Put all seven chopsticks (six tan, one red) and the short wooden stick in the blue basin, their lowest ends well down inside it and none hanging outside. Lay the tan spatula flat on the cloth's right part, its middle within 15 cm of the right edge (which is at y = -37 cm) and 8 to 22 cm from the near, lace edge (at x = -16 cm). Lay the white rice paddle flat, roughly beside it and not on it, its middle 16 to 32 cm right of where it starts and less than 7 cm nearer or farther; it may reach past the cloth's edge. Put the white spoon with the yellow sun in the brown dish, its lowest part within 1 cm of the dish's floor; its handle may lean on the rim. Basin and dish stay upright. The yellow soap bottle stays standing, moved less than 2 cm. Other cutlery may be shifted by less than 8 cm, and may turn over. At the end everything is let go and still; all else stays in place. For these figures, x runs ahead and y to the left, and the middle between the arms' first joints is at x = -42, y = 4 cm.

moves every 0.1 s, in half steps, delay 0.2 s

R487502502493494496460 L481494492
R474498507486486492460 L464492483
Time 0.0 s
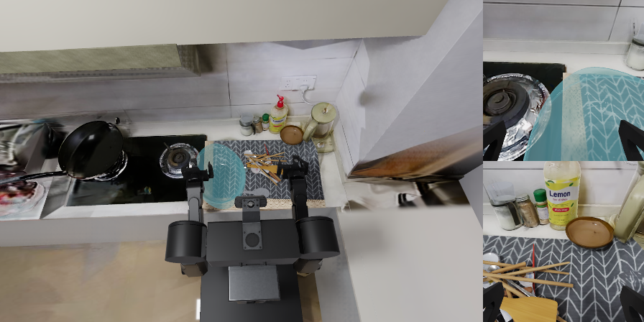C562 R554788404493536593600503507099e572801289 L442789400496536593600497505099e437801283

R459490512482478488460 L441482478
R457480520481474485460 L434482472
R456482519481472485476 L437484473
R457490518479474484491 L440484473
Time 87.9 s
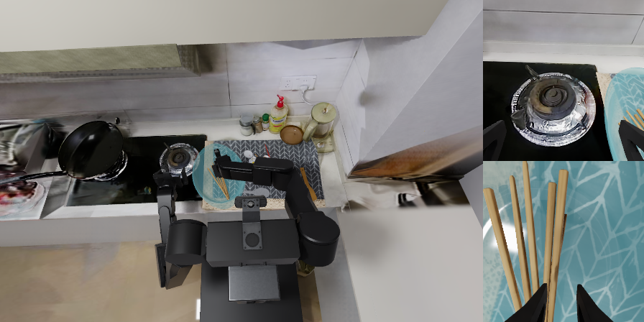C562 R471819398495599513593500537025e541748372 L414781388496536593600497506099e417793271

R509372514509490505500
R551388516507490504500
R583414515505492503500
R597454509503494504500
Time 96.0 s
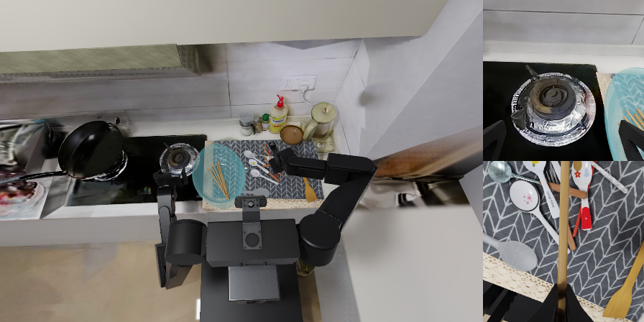C562 R536789391492598517590499544006e609726361 L414781388496536593600497506099e417793271

R411522475501502503495
R426522472
R434522474500498500495
R440522481504506500495
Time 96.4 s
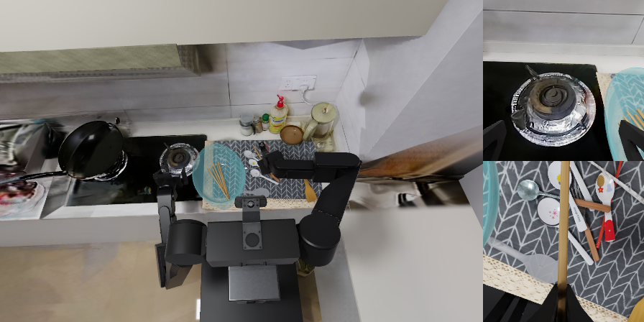C562 R523789390491597521591500541006e598730368 L414781388496536593600497506099e417793271

R410524473501502503495
R432522475
R442524485500502500495
R445526493505512498495
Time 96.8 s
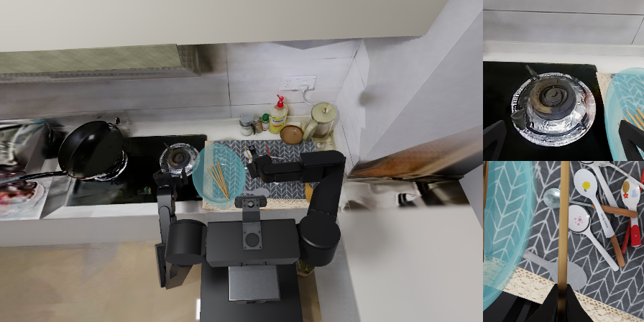C562 R511790386490596524592500538006e585733373 L414781388496536593600497506099e417793271

R415528482504508500495
R431524477
R442524485500502500495
R445526493503512499495
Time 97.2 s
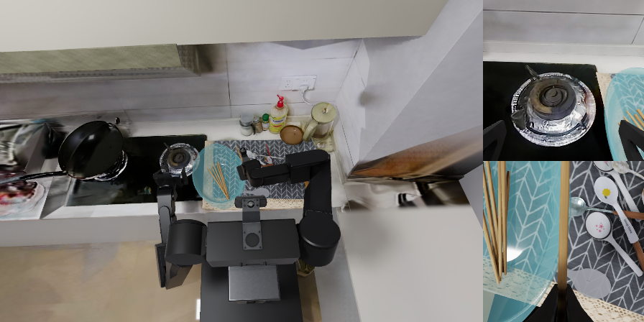C562 R499791385490595528594500533006e572736376 L414781388496536593600497506099e417793271

R416526483503508499495
R431522477
R444528486503504499495
R448540495504512500495
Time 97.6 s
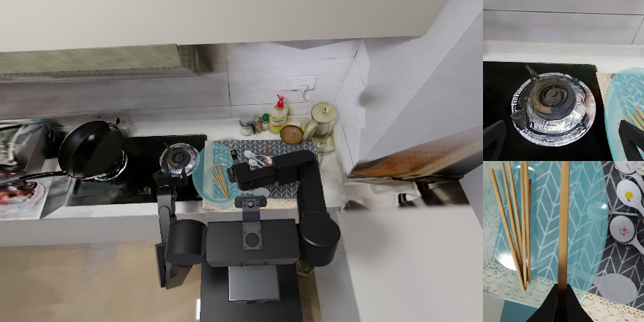C562 R488792383490595531596501529006e559740376 L414781388496536593600497506099e417793271

R426560470496512498495
R440538473497506501495
R456550485495504497495
R464558499501506498495
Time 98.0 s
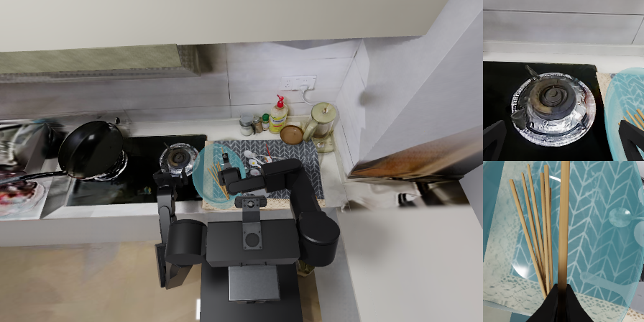C562 R478796381490593536597501524006e548750372 L414781388496536593600497506099e417793271

R458572489496506498495
R459554474494502499495e460536472
R477544488e476524481
R487534502
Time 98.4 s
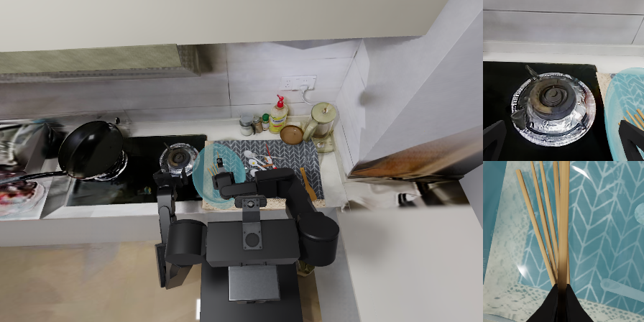C562 R472805380492593535598501522006e542759367 L414781388496536593600497506099e417793271

R492542494
R491544484
R490536485
R490526490
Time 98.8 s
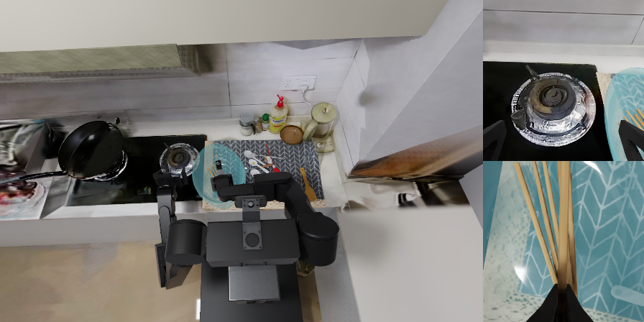C562 R470811381492593536598500521006e541762364 L414781388496536593600497506099e417793271

R488524489
R489526487
R489528487
R490528485
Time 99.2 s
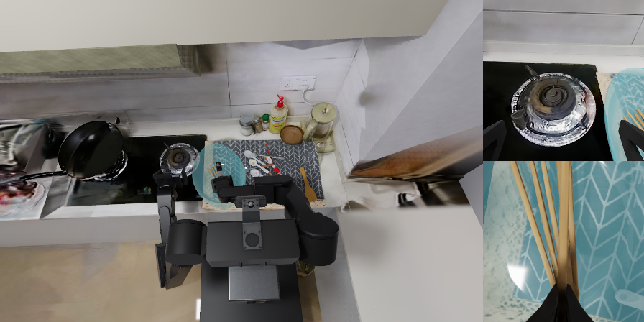C562 R470814381492593536598500521006e541765362 L414781388496536593600497506099e417793271

R490520488497500501523
R489514487497500501523
R490512488498500499518
R492512489
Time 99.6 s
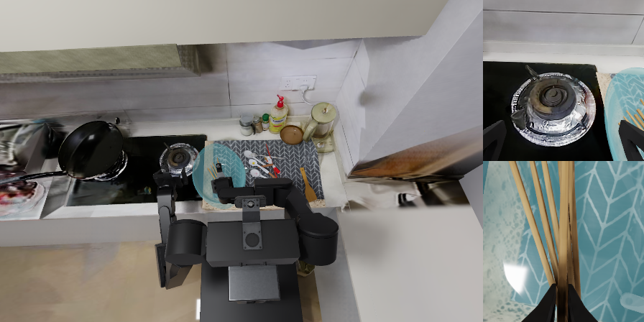C562 R470817381492593536598500521017e541768361 L414781388496536593600497506099e417793271

R491512486
R491512486
R492508489
R494504494
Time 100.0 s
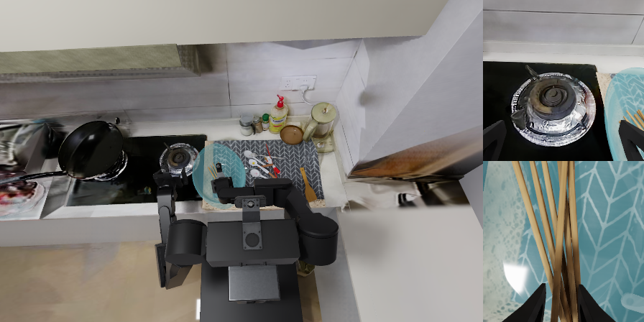C562 R470817381492593536598500521027e541768360 L414781388496536593600497506099e417793271

hold
hold
hold
hold
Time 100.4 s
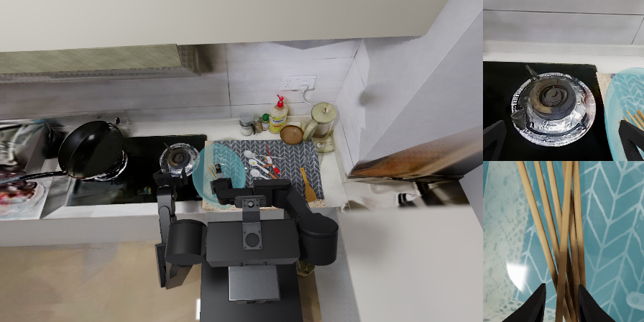C562 R469818380492593535598500521027e540768360 L414781388496536593600497506099e417793271

R499472497500494500500
R500444500502488501500
R503400515507478504500
R512374524508474506500
R545400535509478505500
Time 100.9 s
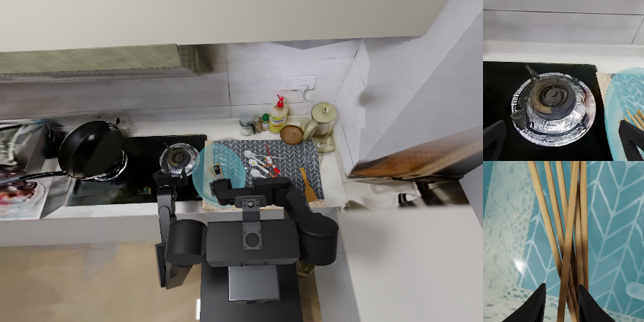C562 R468814377491594533597500526027e541765362 L414781388496536593600497506099e417793271

R564436534507482504500
R572460527502486501500
R572470531503486504500e594464516
R570472539504484505500e598464511
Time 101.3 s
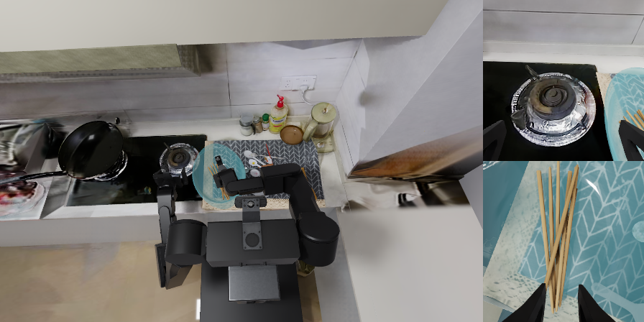C562 R475799382485593534592500540027e551754371 L414781388496536593600497506099e417793271

R579476544507486504500
R579486542505488503500
R578490537503488504500
R578492532503488504500
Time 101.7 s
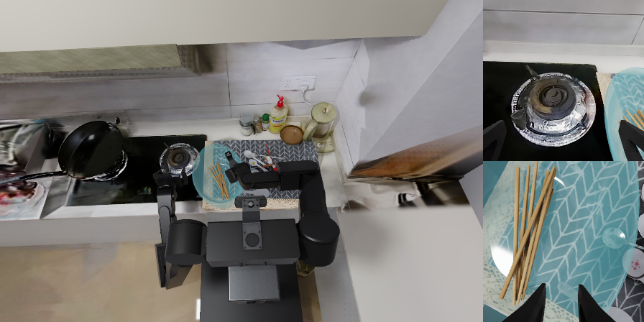C562 R487797389480592534586500551027e568750371 L414781388496536593600497506099e417793271

R580492533503488504500
R580498529501488503500
R579496531502490501500
R581498532502490501500
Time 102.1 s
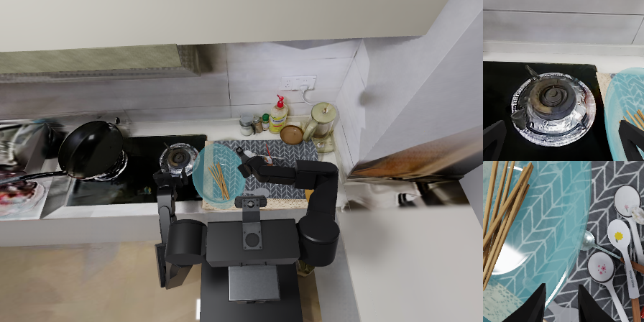C562 R500797395474591533579500561027e586748367 L414781388496536593600497506099e417793271

R582498537502490501500
R589496545503494499500
R586512548504496500500
R577524548504496500500
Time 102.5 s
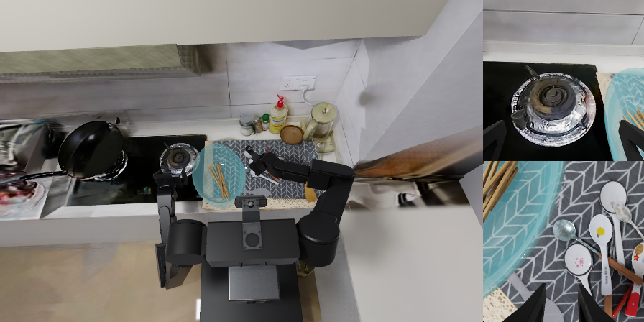C562 R512799398469591529570501571027e599744362 L414781388496536593600497506099e417793271

R570530539501500498500
R551540527
R531544514501506498500
R518548500e500528487
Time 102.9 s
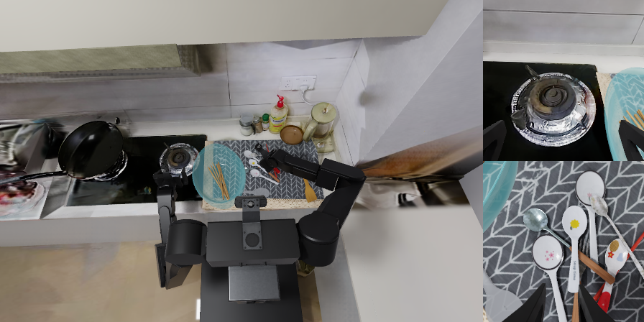C562 R523803405466589530566500575027e607742358 L414781388496536593600497506099e417793271

R513540498e499524488
R504520500
R500506509
R498506508
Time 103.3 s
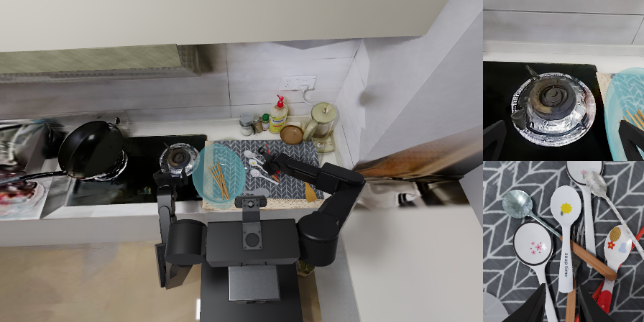C562 R526813405469590529568500574027e607746356 L414781388496536593600497506099e417793271

R499512506
R499514502
R499512502
R501512503
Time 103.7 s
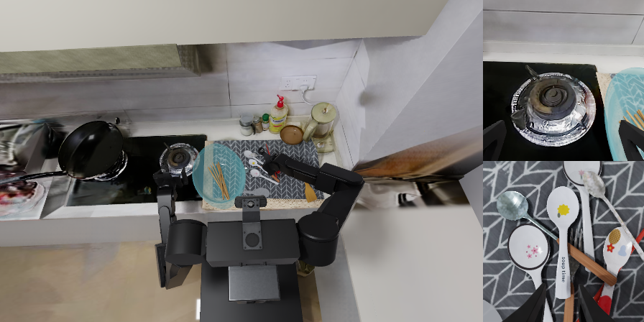C562 R526814406468590530568499573027e606747356 L414781388496536593600497506099e417793271

R502514501
R500510500
hold
hold
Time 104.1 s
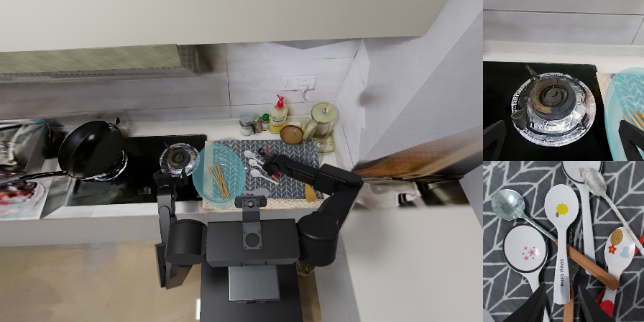C562 R526817406468590530568499573027e606748356 L414781388496536593600497506099e417793271

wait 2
R499508502
R499516502
R500518500
R501518498
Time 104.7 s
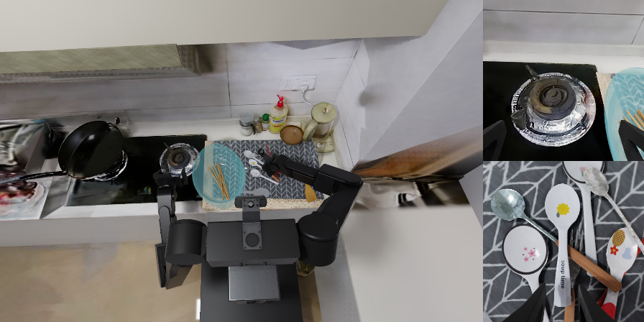C562 R526818407468589531568499573027e605748356 L414781388496536593600497506099e417793271

R500516500
R500514500
R499516497
R501516498
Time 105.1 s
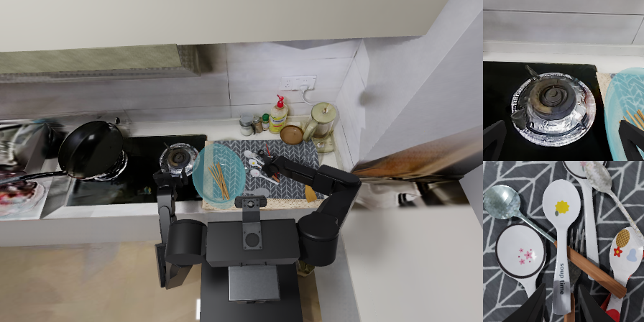C562 R526821407468590531568499573027e604749356 L414781388496536593600497506099e417793271

R501514498
R501508498
hold
hold
